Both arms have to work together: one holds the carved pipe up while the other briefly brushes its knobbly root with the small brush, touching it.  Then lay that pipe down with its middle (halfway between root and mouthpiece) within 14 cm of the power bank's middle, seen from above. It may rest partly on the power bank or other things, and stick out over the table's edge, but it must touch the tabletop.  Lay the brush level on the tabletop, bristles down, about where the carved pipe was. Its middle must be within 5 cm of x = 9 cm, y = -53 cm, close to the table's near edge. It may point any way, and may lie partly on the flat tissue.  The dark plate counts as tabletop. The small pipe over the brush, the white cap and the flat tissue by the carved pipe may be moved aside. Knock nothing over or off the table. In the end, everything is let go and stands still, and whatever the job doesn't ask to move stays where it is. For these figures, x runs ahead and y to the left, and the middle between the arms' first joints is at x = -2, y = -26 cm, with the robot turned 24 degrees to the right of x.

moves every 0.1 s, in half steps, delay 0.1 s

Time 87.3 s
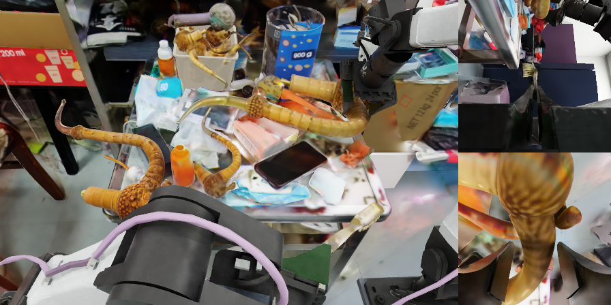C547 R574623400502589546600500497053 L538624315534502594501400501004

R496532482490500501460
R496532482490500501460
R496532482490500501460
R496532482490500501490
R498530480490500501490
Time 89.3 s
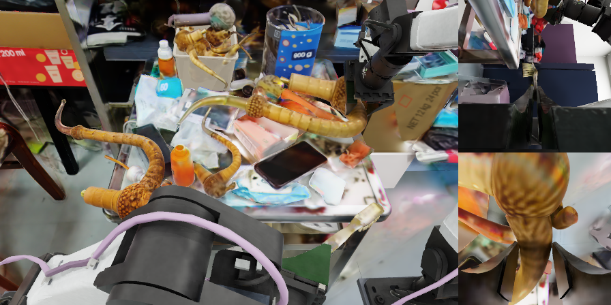C547 R574623401502587549600499497046 L538624315534502594501400501004

R477552424472514502490
R473552419472516502490
R471552417470514501490
R475552418468510503490
R475552416468510503490
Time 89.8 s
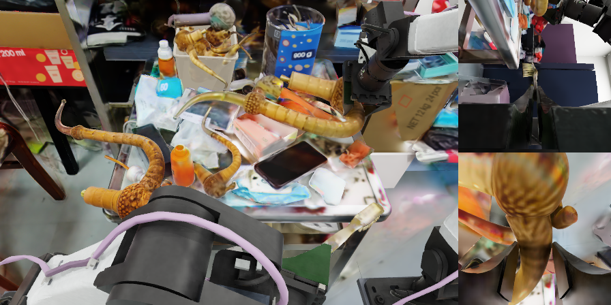C547 R573623400505586551600499492046 L538624315534502594501400501004

R473552413468510503490
R471552413467510505490
R475552416465508505490
R479552418465506505490
R479550418465504505490
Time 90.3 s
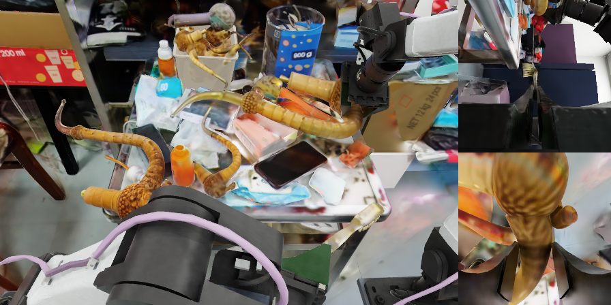C547 R572623399507585552599499489046 L538624315534502594501400501004

R479550418465504505490
R481550420465504505490
R481552420465504505490
R481552420465504505490
R481550420465504505490
R477550416465504505490
R474548411465506505490
R470548407465506505490
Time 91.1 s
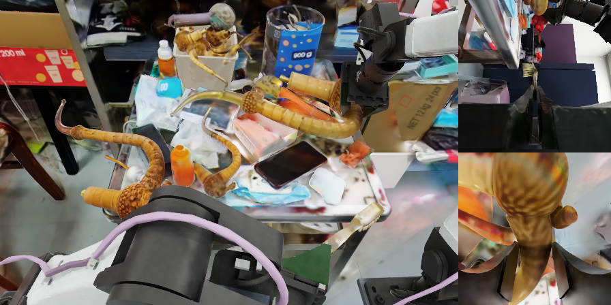C547 R572623399507585552599499488046 L538624315534502594501400501004

R468546405465506505490
R468546405463506507490
R468546405463504507490
R466544403463504507490
R465542401463504507490
